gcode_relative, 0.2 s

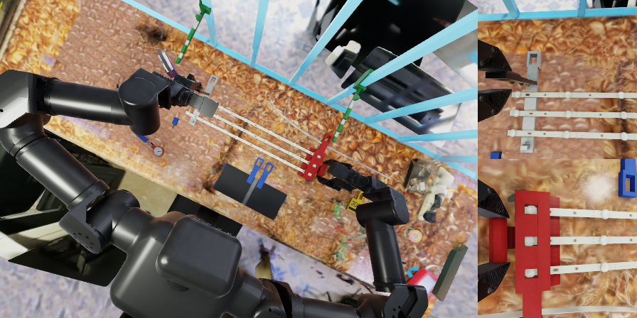R 422 -308 15, -3 35 -94, 100 7 0, 56. L 411 279 162, 28 2 -96, -96 -6 -28, 22. Camera 295 32 996, -1 -1 -100, 52 -86 0

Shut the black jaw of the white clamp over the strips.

T1 G91 G1 X0.0 Y0.0 Z0.0 A0.0 B0.0 C0.0 S14.4
T2 G91 G1 X-11.3 Y-0.7 Z-3.4 A0.5 B-4.0 C0.3 S22.0
